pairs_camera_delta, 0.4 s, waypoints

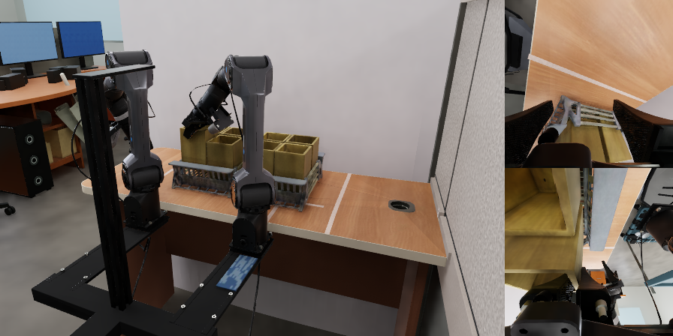R -198 -107 1211, -55 68 48, -37 32 -87, 7. L -341 -47 1259, 36 79 50, -17 -47 86, 99. Camera 515, 0 -93 -36

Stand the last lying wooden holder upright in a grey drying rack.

R: position x=+0 y=+21 z=+12 rotation rx=+0.2 ry=+0.6 rz=-0.2 grip=-7
